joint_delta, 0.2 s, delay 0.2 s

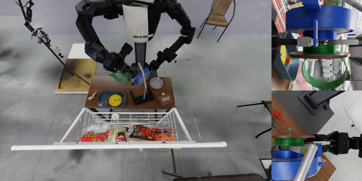R joints 65 -150 -52 -68 -57 -22 82, 461 -91 321, -39 42 -82, 73 69 1, 25. L joints -1 48 -49 -111 30 -17 2, 391 22 169, 68 -73 -5, -73 -68 0, 11. Camera 955 -73 953, -46 1 -89, 3 100 0

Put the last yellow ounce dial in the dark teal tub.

R493509508462515512462499 L500500500500500500500489
